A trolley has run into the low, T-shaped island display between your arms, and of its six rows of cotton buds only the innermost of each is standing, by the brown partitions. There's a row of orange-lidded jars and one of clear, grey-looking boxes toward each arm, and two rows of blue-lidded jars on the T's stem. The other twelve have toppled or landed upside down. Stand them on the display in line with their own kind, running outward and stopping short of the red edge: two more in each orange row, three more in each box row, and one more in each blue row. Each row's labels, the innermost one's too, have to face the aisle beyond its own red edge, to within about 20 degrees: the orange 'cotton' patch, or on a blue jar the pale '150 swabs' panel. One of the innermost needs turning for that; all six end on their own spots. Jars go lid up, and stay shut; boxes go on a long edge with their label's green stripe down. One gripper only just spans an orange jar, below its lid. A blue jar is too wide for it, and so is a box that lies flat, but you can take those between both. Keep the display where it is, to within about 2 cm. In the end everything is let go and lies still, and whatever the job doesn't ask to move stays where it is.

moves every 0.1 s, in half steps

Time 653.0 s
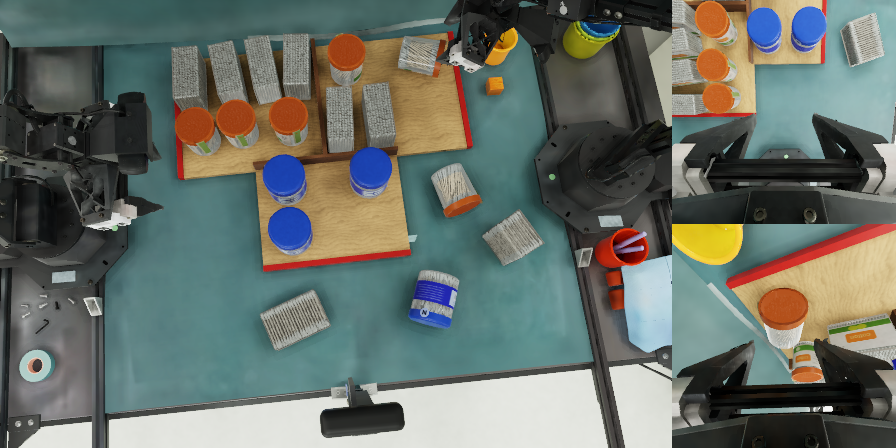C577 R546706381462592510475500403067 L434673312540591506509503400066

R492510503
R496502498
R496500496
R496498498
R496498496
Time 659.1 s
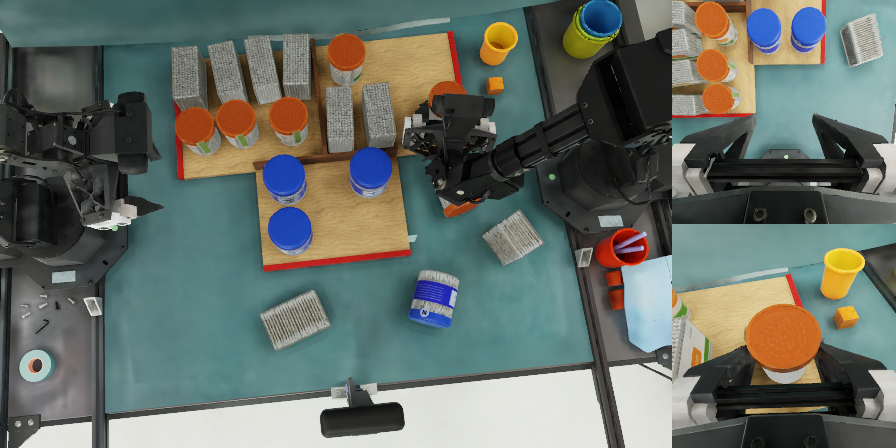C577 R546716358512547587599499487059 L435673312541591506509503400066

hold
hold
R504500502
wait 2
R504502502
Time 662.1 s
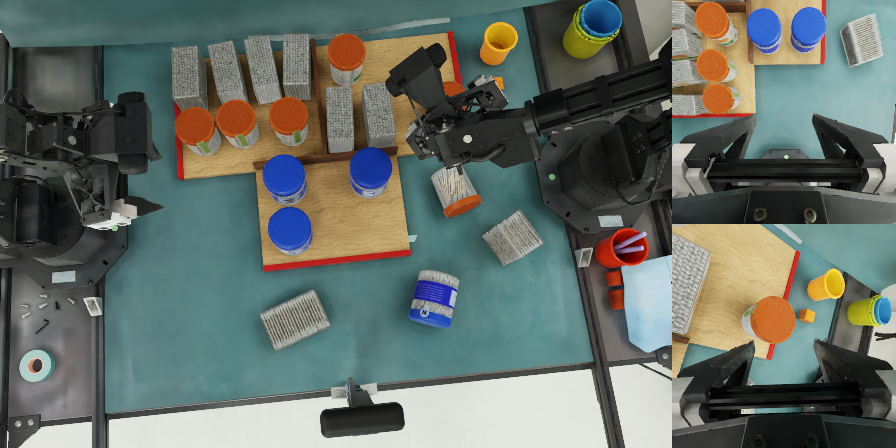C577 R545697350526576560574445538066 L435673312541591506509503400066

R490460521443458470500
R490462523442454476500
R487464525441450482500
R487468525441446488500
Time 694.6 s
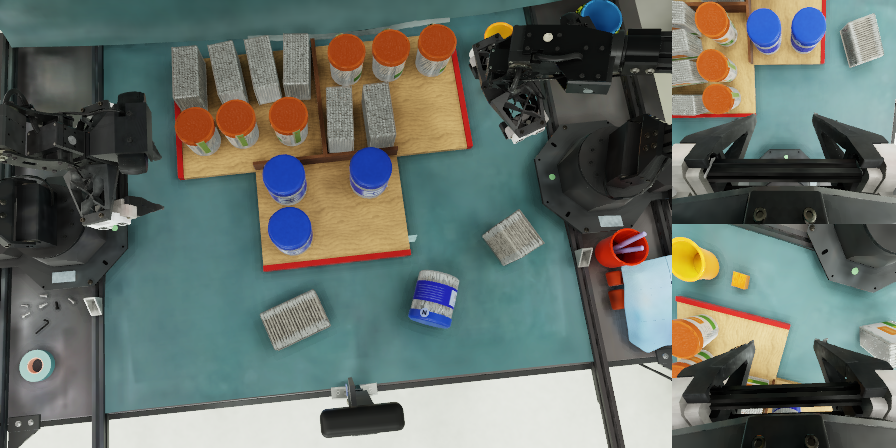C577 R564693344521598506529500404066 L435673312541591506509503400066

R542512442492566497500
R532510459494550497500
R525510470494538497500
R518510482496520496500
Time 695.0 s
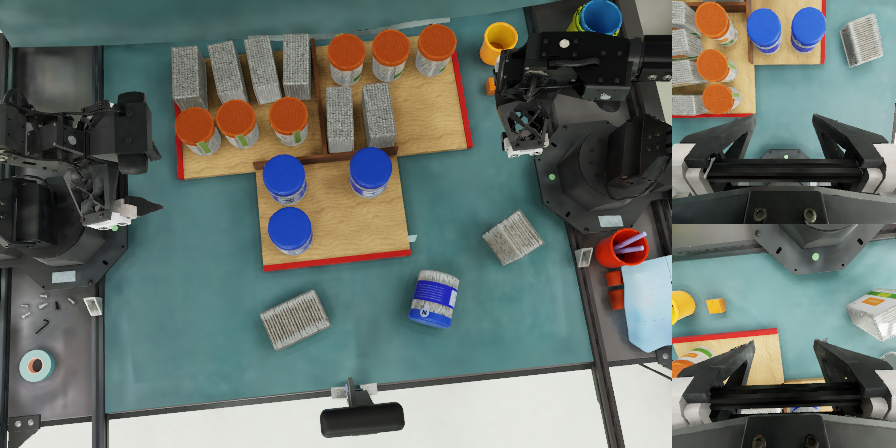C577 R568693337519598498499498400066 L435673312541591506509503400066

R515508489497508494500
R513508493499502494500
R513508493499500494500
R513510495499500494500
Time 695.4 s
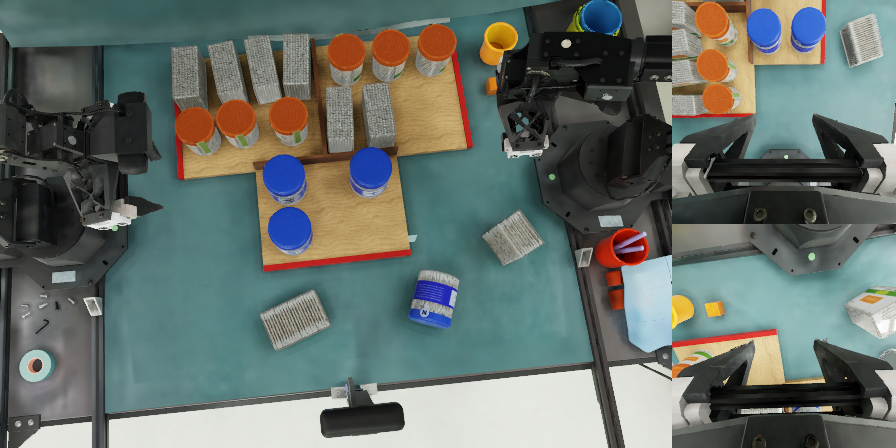C577 R568693337519598497498498400066 L435673312541591506509503400066

R511510495499500494500
R507506495
R506506497
R504504498
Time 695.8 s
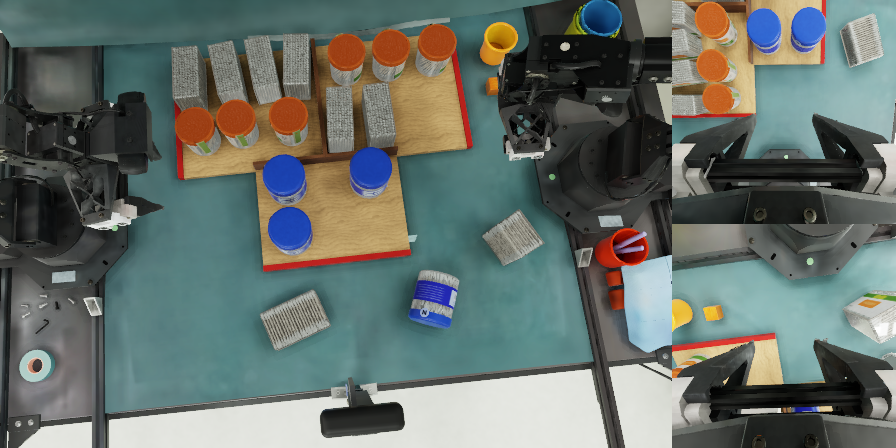C577 R569694336521598497498497400066 L435673312541591506509503400066

hold
hold
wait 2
R496500498489490505500
R496502496481478510500
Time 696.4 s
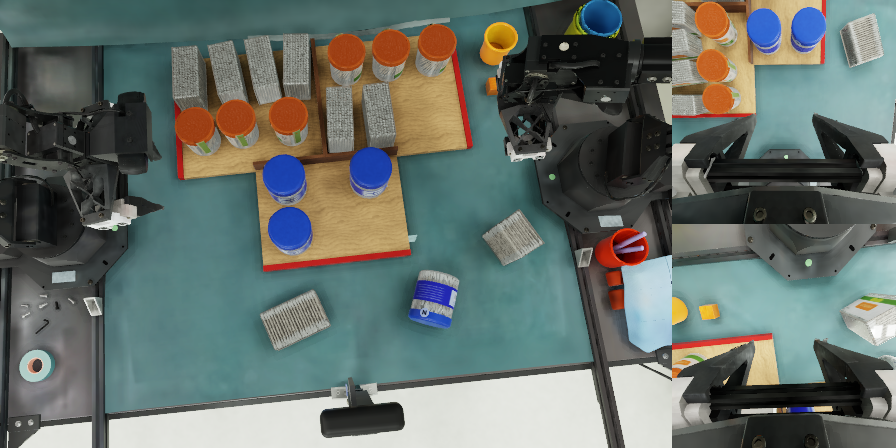C577 R569694336521598494503493400066 L435673312541591506509503400066

R491502493468462521500
R485504488457452528500
R481506484451444531500
R478506482449442533500
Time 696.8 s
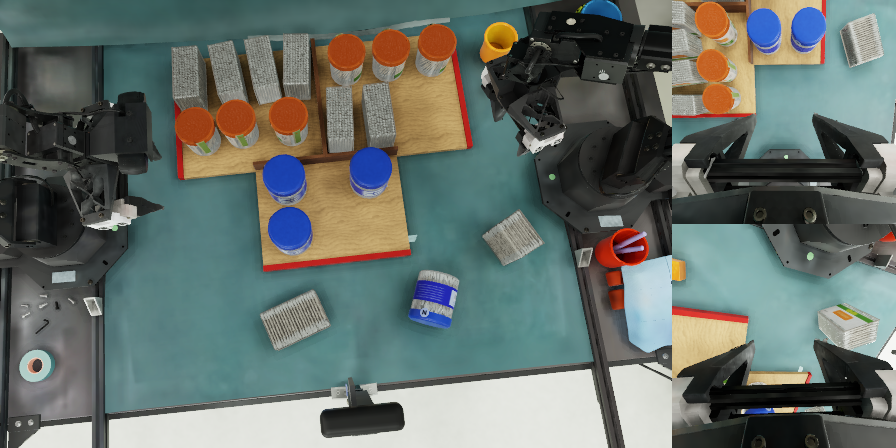C577 R567696335512596473539470413066 L435673312541591506509503400066

R478508478447440533500
R478508476445440531500
R478508476445440531500
R476506476445438533500
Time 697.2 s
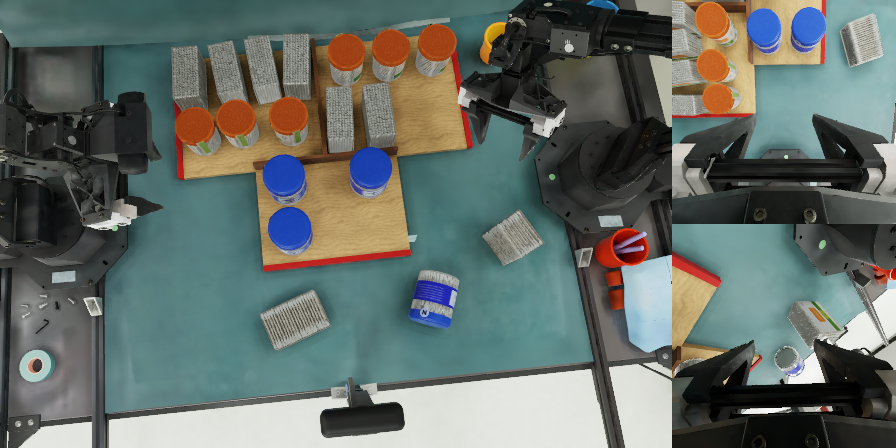C577 R564700331513583445576456451066 L435673312541591506509503400066

R476504478445438533500
R476504476445438533500
R478504476445438533500
R478504474447438533500
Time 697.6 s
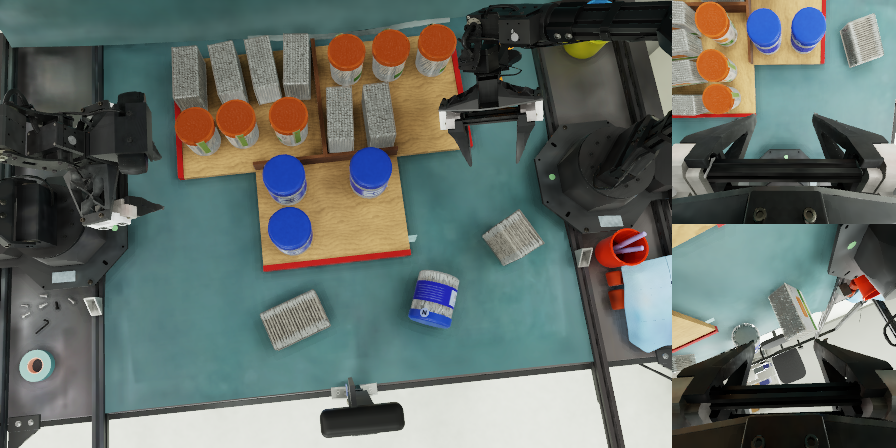C577 R560703328526563426593464502066 L435673312541591506509503400066

R483506470447436533500
R485508466447434533500
R496510463453442530500
R504510462459452524500
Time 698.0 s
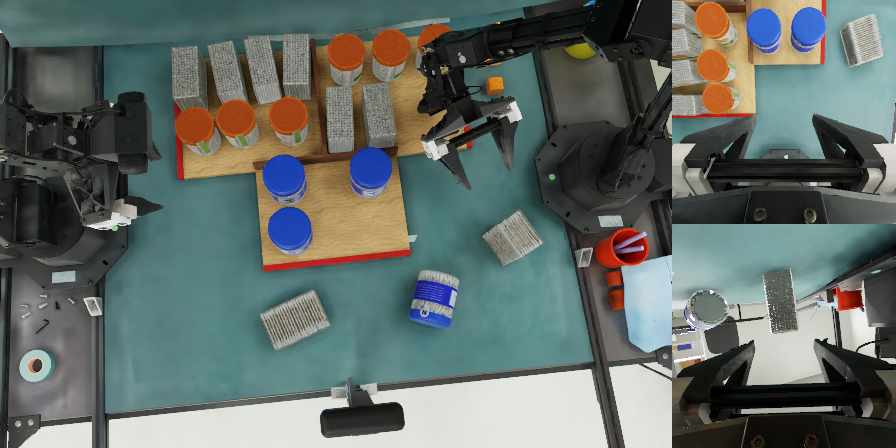C577 R558707321546544423588489546066 L435673312541591506509503400066

R510512463476472516500
R514512461491488509500
R511506475
R505500486
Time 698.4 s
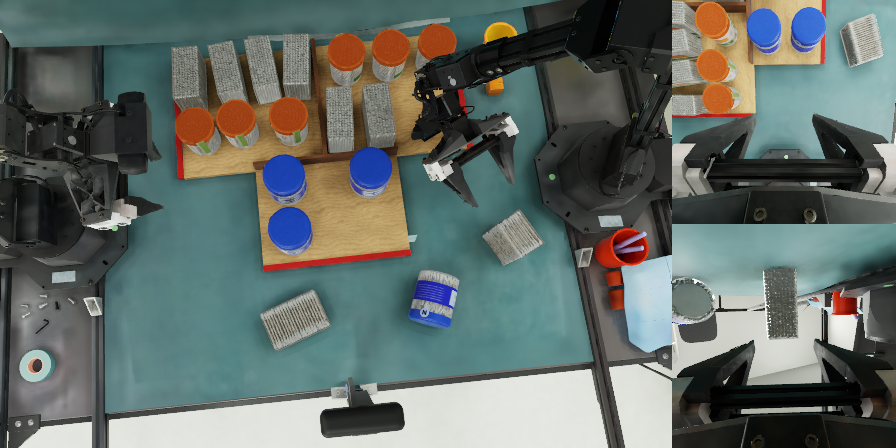C577 R560709316552540424584495554066 L435673312541591506509503400066

R500496496
R500496496
R500496496
R500496498
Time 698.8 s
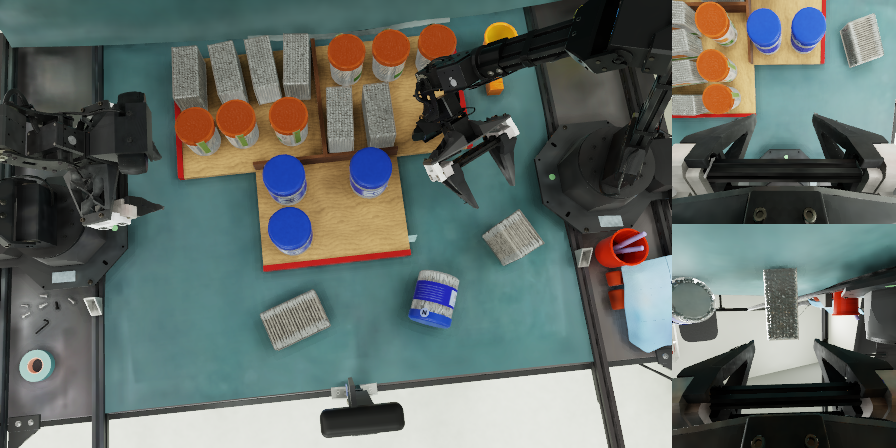C577 R560709315551540424584496554066 L435673312541591506509503400066

R498496500
R498496500
hold
hold
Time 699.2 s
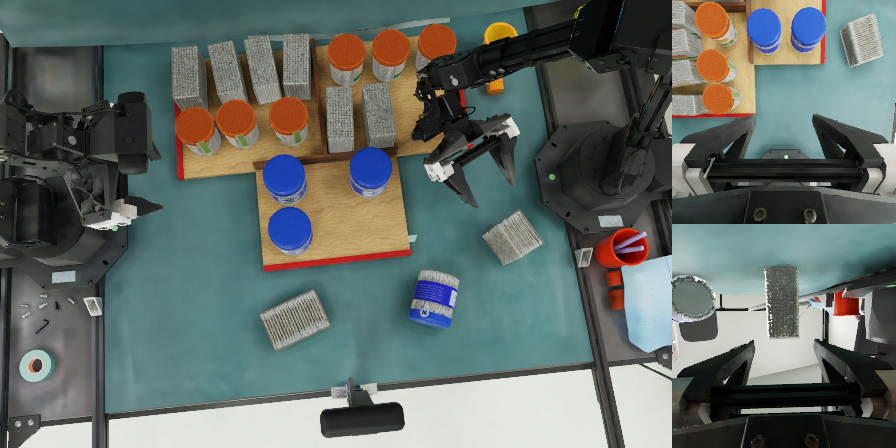C577 R560709315551541424584497554066 L435673312541591506509503400066

hold
hold
R514508477
R527518454502500502500
R532524441
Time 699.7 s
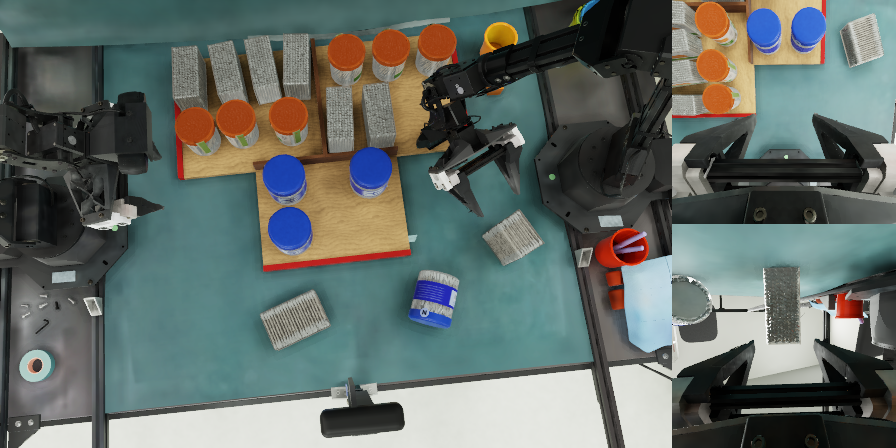C577 R563711310550541424584497554066 L435673312541591506509503400066

R534526441
R529522455
R521520466
R512514481
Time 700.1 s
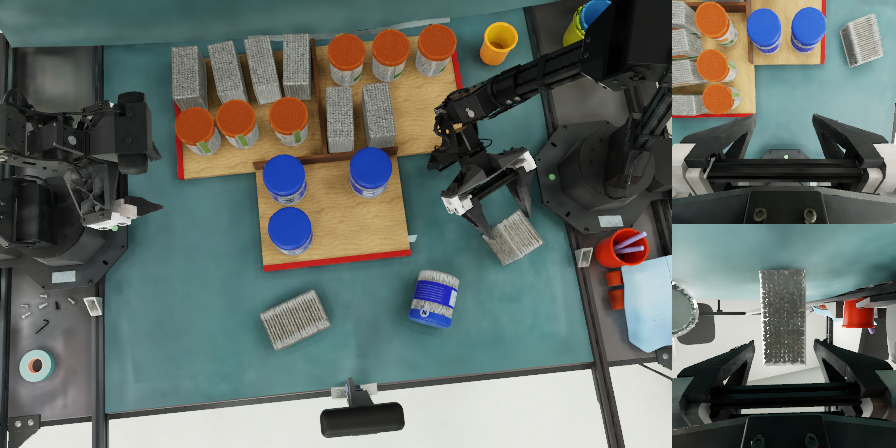C577 R567714303550542424584498555066 L435673312541591506509503400066

R507508491498500496500
R504506498498500496460
R502504500498500496460
R504504500500500496471
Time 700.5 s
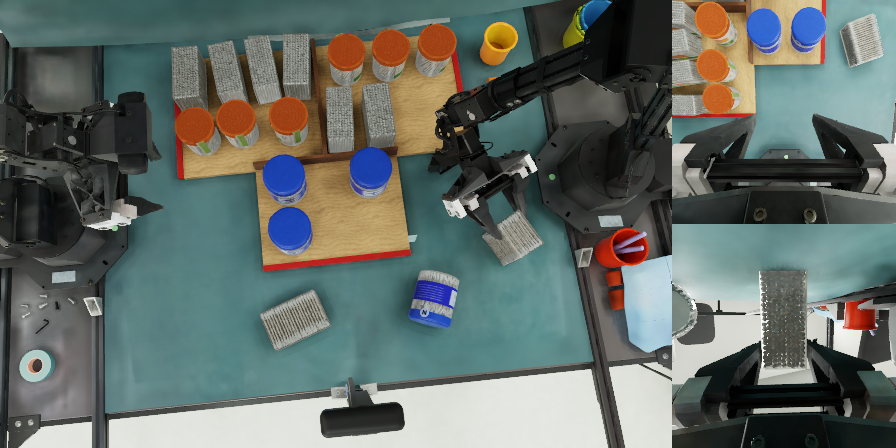C577 R567715302550542424584498555045 L435673312541591506509503400066

R504504500500500496480
R504504500500500496480
R504504500500500496480
R502504500
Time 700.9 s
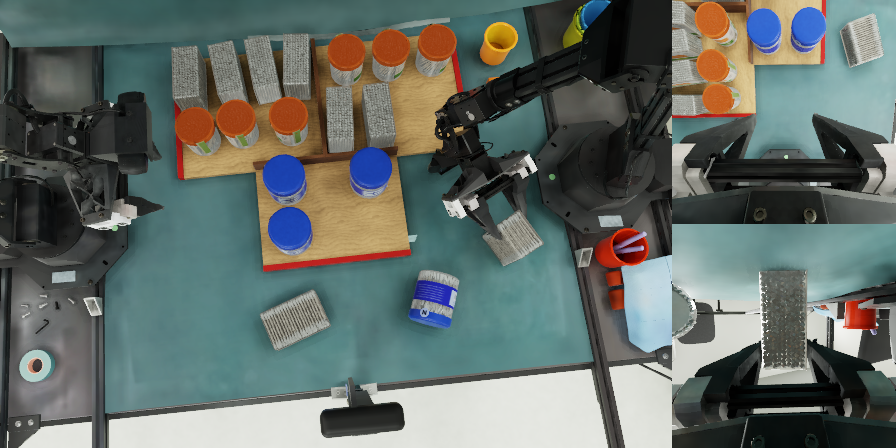C577 R567715302550541424584498554045 L435673312541591506509503400066

R502504500
hold
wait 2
R496478502502500502490
R492452503504500504490
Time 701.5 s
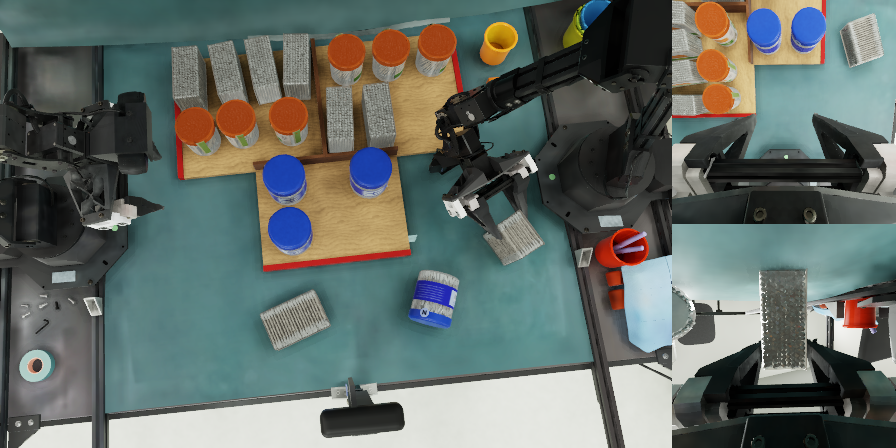C577 R568713302551541424584496554045 L435673312541591506509503400066

R478426522525506513490
R462406540546512521490
R443410567562516528490
R433420584567516531490
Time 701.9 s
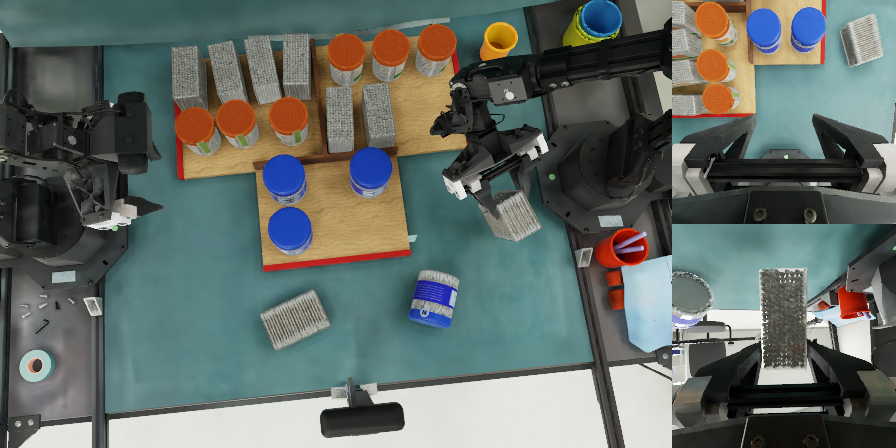C577 R562700310542566438588488547045 L435673312541591506509503400066

R424434595569518533490
R420440599571516533490
R418450602573516533490
R416456602573516531490
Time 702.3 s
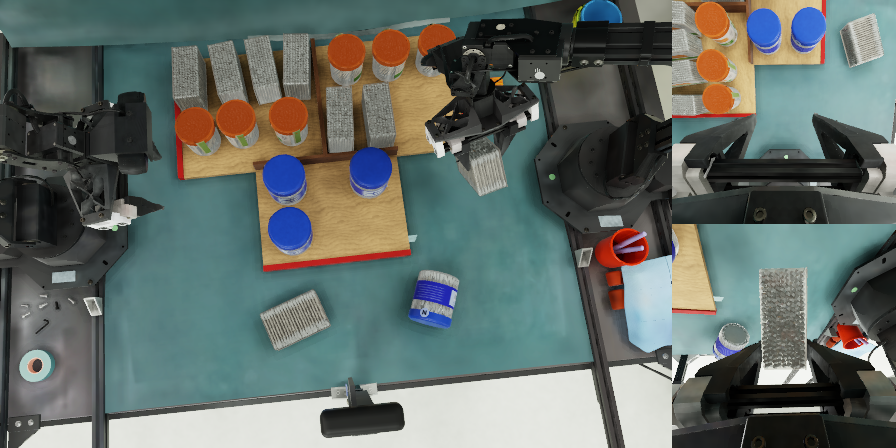C577 R550691328525592471594485531045 L435673312541591506509503400066

R416468600573516531490
R414478600573516529490
R418496598575514530490
R424510595576512528490
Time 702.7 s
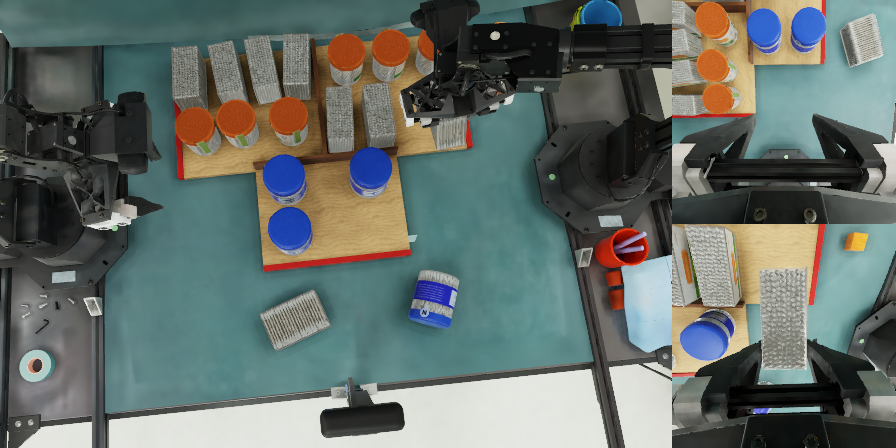C577 R538690344510599513598489514045 L435673312541591506509503400066

R441540571562510524490
R461572546546506519490
R480588524527502511490
R489590513514498505490
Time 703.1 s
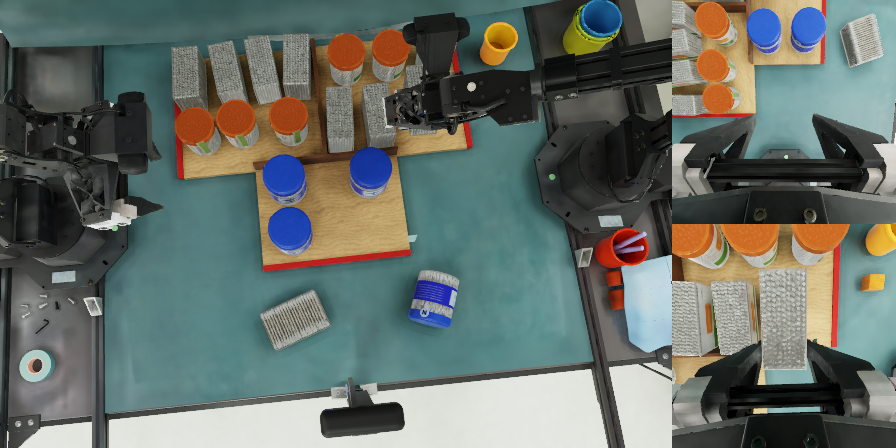C577 R533703350502593537600495507045 L435673312541591506509503400066

R491574505506498503490
R491560505
R492540503
R494526503
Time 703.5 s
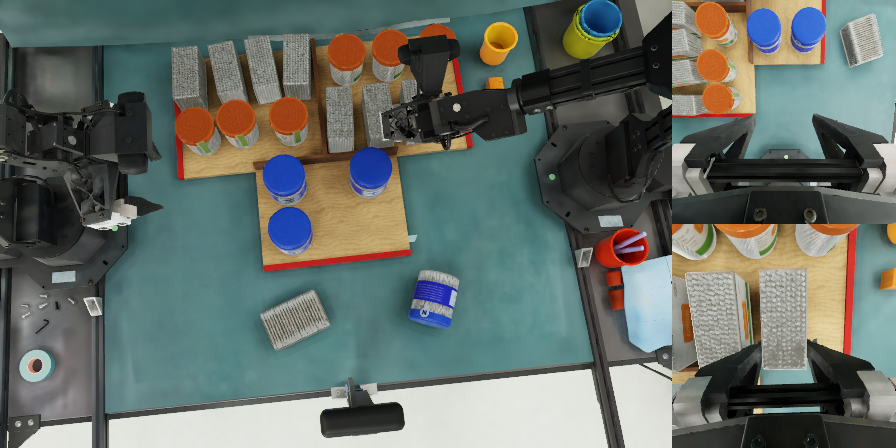C577 R533714351502592538600494507045 L435673312541591506509503400066

R494510503
R492500503500500504490
R494498501
R494500501
R494498501
R496500502
R494498501
R494498501
R494500503
R494500501
R494500501
R494498501
R494500501
R494498501
R494500501
R498500502
R500500502
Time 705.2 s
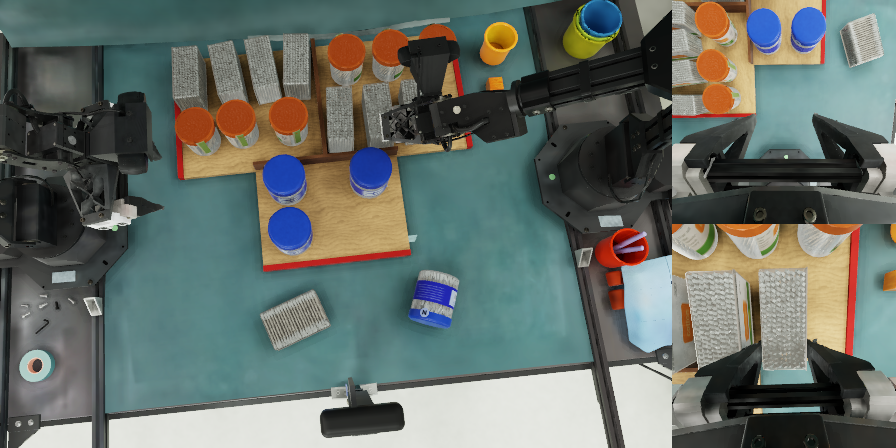C577 R533715351501592539600495508045 L435673312541591506509503400066

R500498502500500504514
R498498504500500504507
hold
R494494503
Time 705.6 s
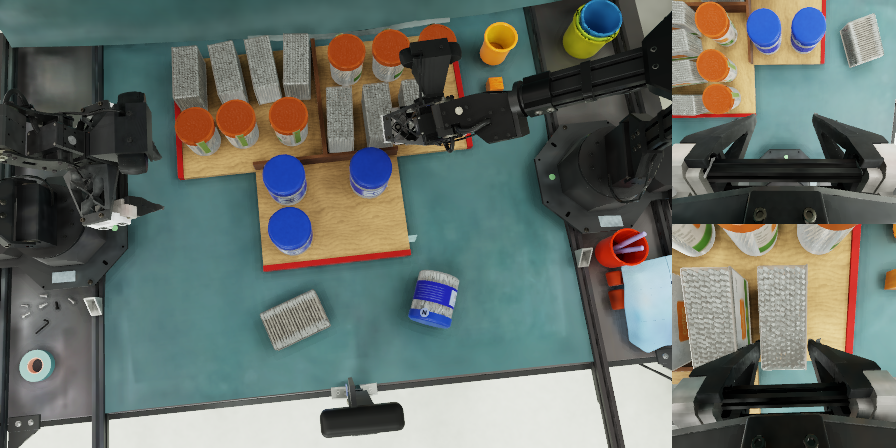C577 R533716350501592538600496508052 L435673312541591506509503400066

R496492504
R496492504
R496494504
R490464495500500504500 L501504494508516499460
R487436487501500508500 L501512488516530500460
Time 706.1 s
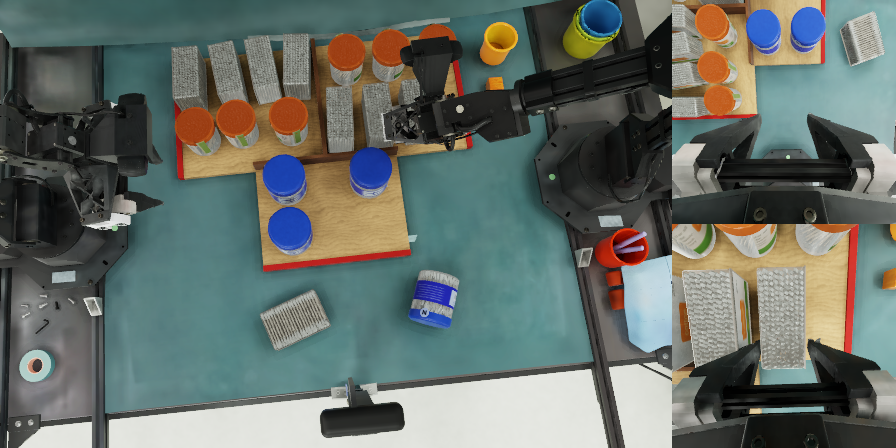C577 R534713351501592538600496507052 L435673312541591507504505400044

R486418475501500508500 L513522469526554499465
R491416467 L522528456534570497484
R478422438491490509500 L530530445541580496494
R462426412482482516500 L534528439543582494500
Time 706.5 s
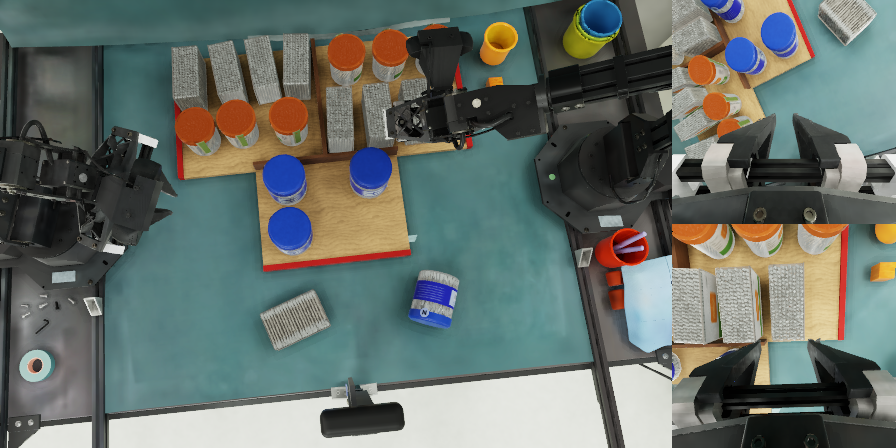C577 R532700344496593536600501508052 L440677304546589507463526411019

R443446386478478520500 L537528435543584492500
R430462373478478522500 L537528433541584490500
R423476368478476524460 L537530431541582490500
R419486363476476524460 L537530431541582490500
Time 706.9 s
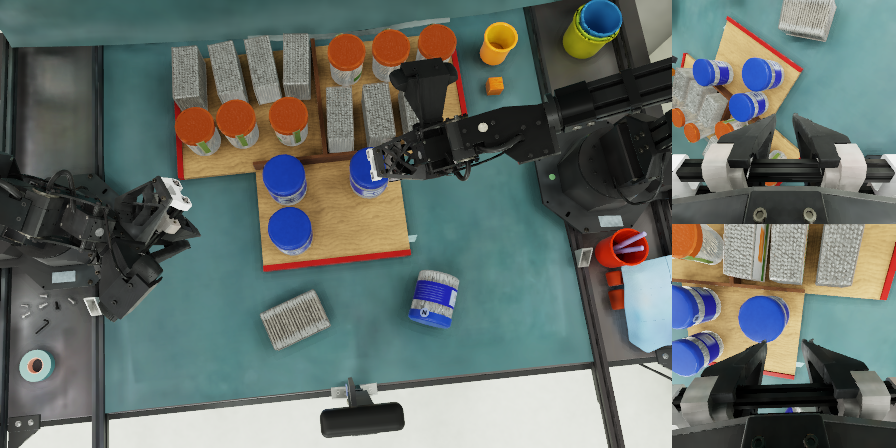C577 R521695323481596522597515520028 L448681291553585503427547451019

R415490365476478524462 L537532431541582490500
R415492365476480524481 L537536431541582492500
R413496363475478526500 L535540433543582492500
R413502363473478527500 L533542431541582492500
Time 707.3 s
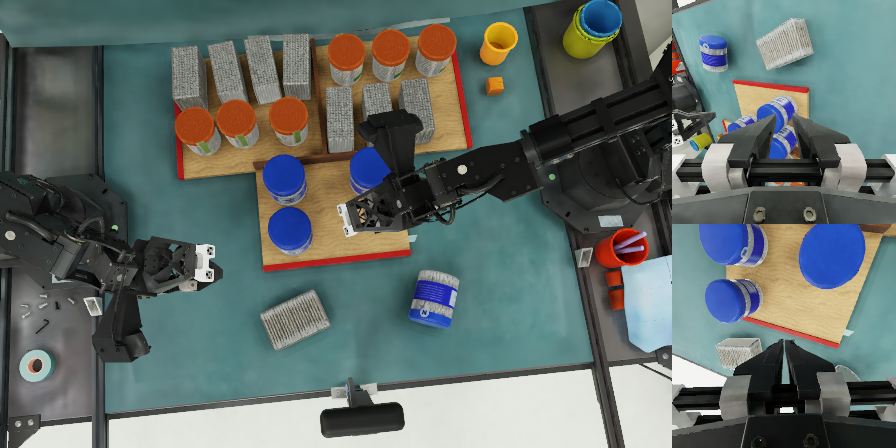C577 R507695301466594504591532528000 L456687277556582496418557508019

R415508365473478527500 L533544433541582492500
R416514369473478527500 L533544433539582492500
R432530393477478526500 L531548435539582492500
R448544418480482524500 L532546437539578492500
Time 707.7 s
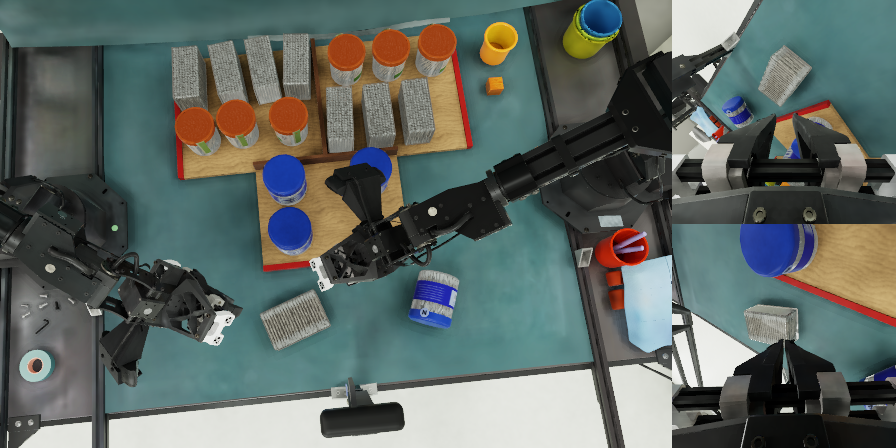C577 R494701282454587486581548532000 L461697265555583489439549562019

R469546451488488515500 L527546448533568491500
R488546477495494508500 L518548460527560493500
R499530488 L511546475513536495500
R501512490 L503546488504514496500
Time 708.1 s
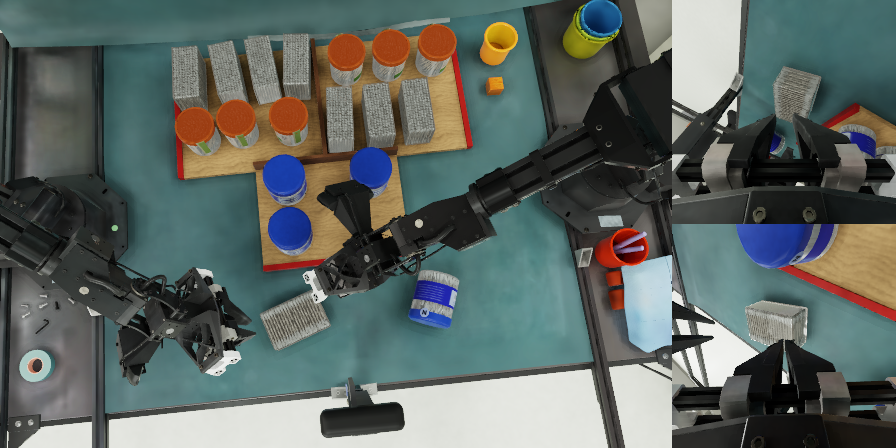C577 R491708279450585482579553532000 L464706258553583484464539585019

R501500490 L498530498
R503500490 L494514499
R503500490 L496502502
R503500490 L494500501
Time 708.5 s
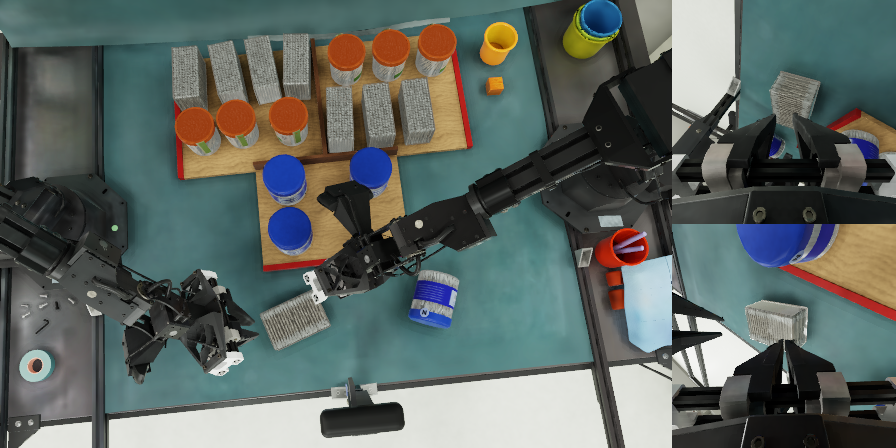C577 R491708278450585481578553532000 L464709258553583484465539585019

R503500492 L492500501
R500500496 L492500501
L496498502
L496496498
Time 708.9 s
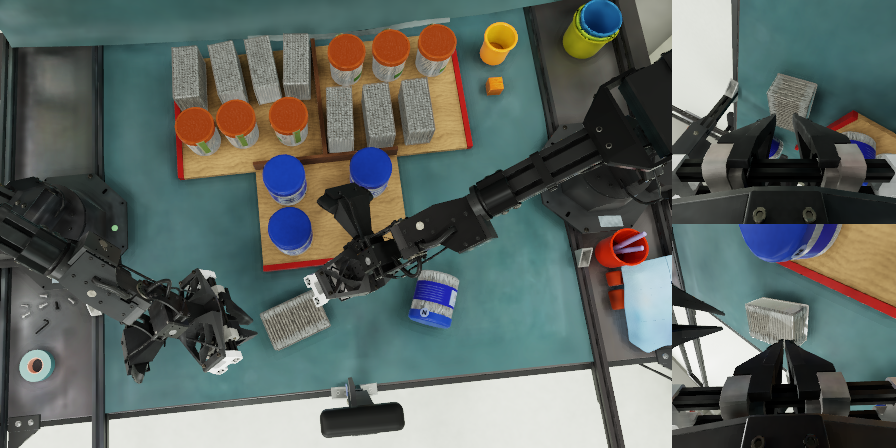C577 R491708278450584481578554533000 L463709258553583484464539585019

L498494498
L500494498
hold
hold
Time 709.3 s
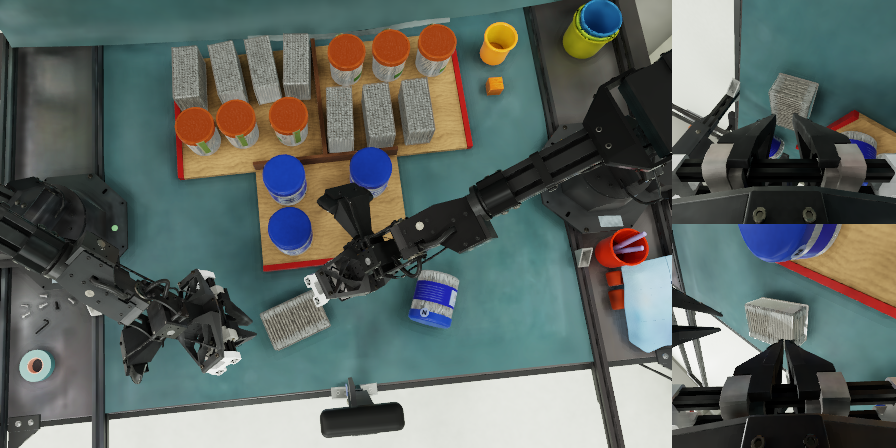C577 R491708278450584481578554533000 L463709258553583484465539585019

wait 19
R502520500 L500518500
R502538502 L500536500
R500554502500498498500 L496558502502498502500
R498562502 L496570502
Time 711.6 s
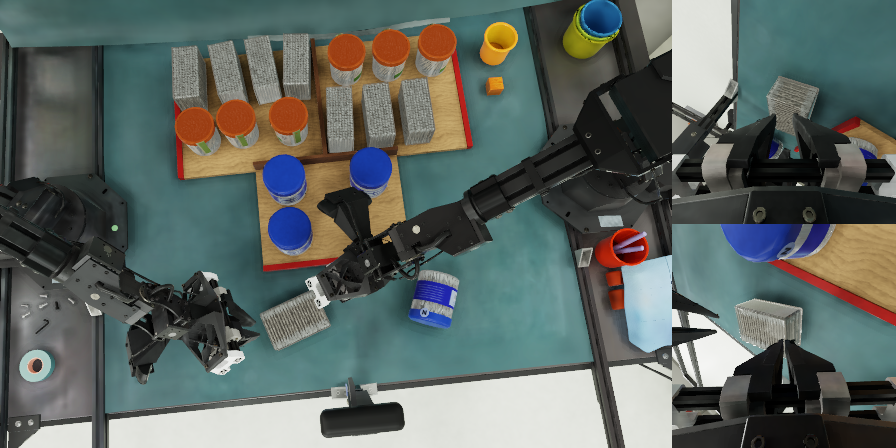C577 R492715277450585480577553535000 L464713258555582484464541584019

R496552502 L496564504
R496544504 L496556504
R490526499 L496544504
R486518501498502502500 L498538504
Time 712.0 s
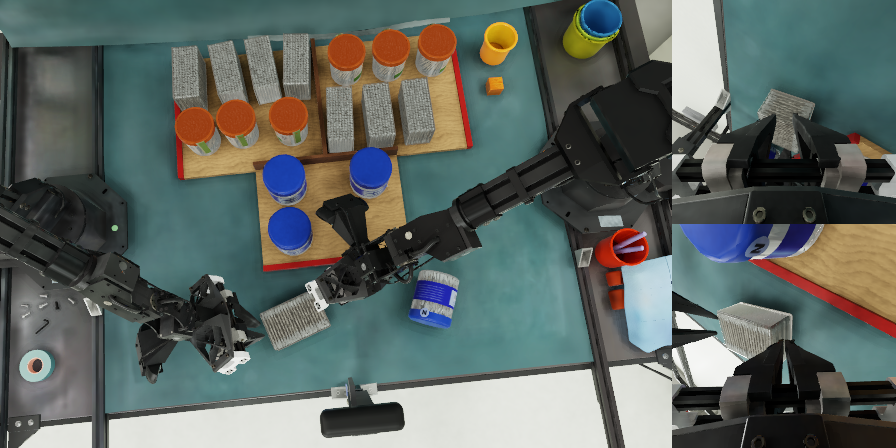C577 R491722277451585480577553535000 L465720257555582483465541584019

R484510498 L497530508
R484506500 L497530510
R480502498 L505520509
R478498496 L511514509500498504500
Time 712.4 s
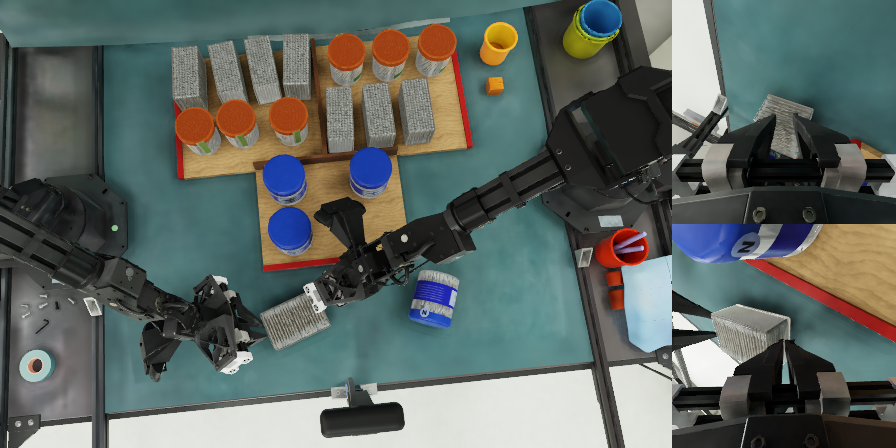C577 R490724276451585480577553535000 L466723258554582483465540585019

R474492495497502506500 L517508516500496502500
R474486495497502506500 L518504520500494500500
R478486498497502506500 L514506519500494500500
R480484498497502506500 L512506519502492502500
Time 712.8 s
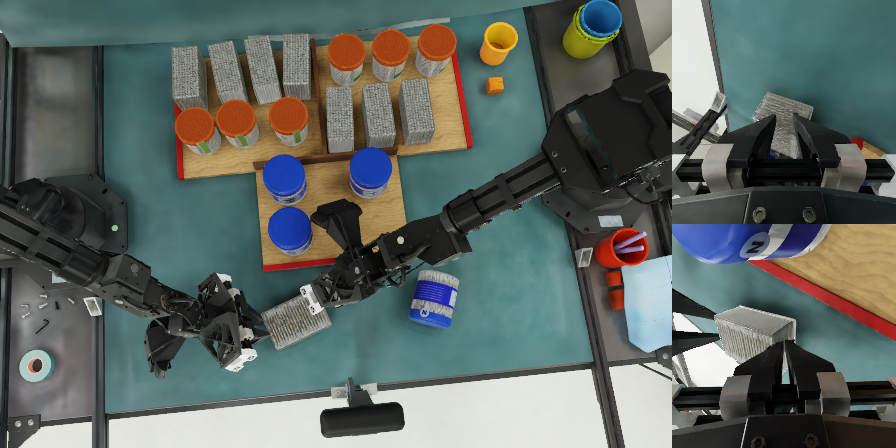C577 R489724276451585480577553535000 L467723258555582483465541584019

R480482496497502508500 L510506519502494502500
R480482498497502508500 L510506521502492502500
R480482496495502506500 L510506521502494500500
R482482496495502506500 L510506521502494500500
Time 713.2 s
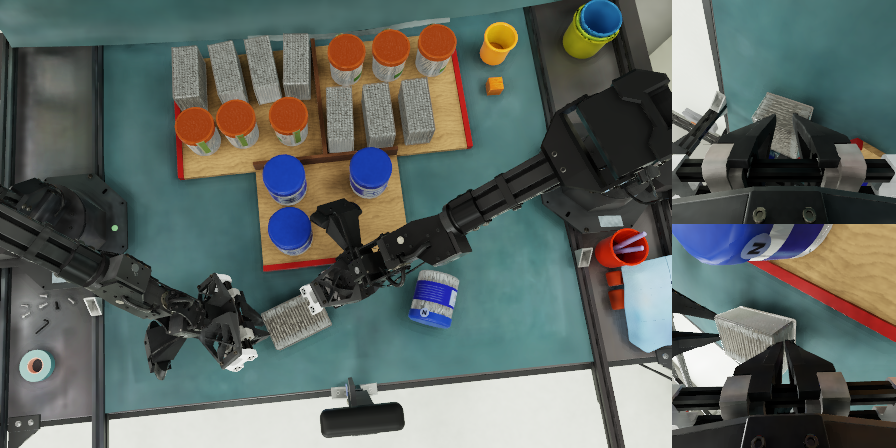C577 R489724276451585480577553536000 L467723258555582483465541584019

R480480498497502508500 L510504519502494500500
R482484496497502506500 L510506521502494502500
R480482496495502506500 L510506521502494502500
R480484498495504506500 L510504519502494500500
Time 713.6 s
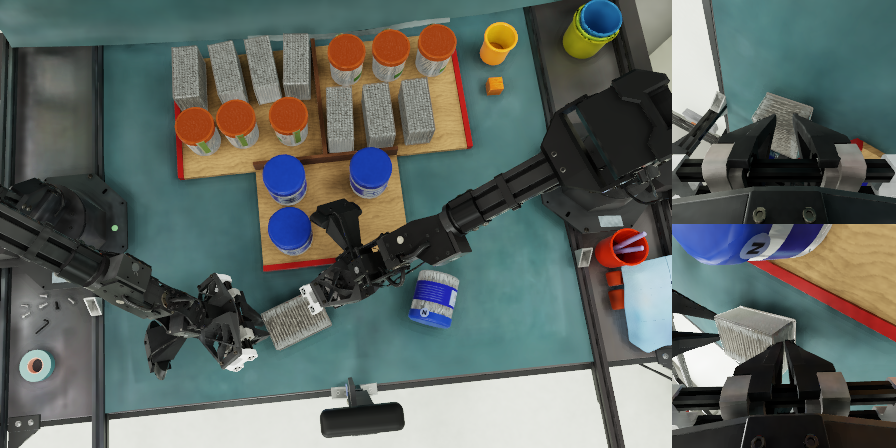C577 R489724276451585480577553535000 L467723258554582483465541584018

R482482498497502508500 L512504519502492500500
R482484498497502506500 L510504519502494500500
R482482494497502508500 L510504519502494500500
R482482494497502508500 L510504519502494500500
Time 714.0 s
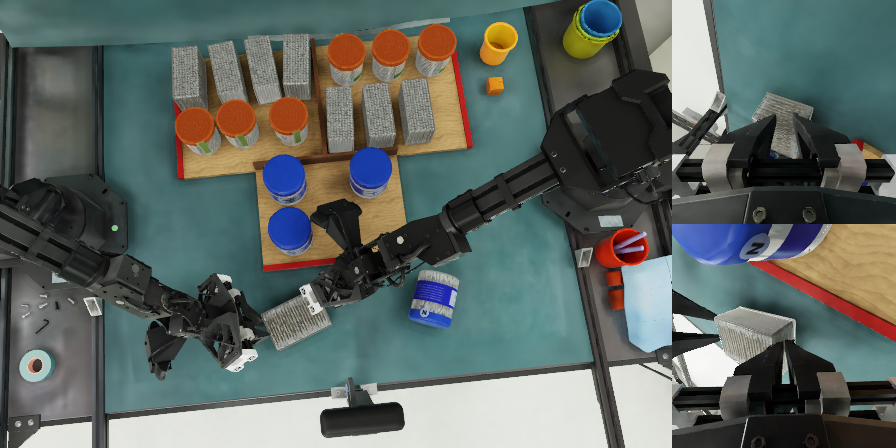C577 R489724276451585480577553535000 L467723258555582483465541584018

R482482498497502508500 L510504519
R482482496497502508500 L510504521504494502500
R482484498497502506500 L510506521504494502500
R482482496495502506500 L510504519502494500500
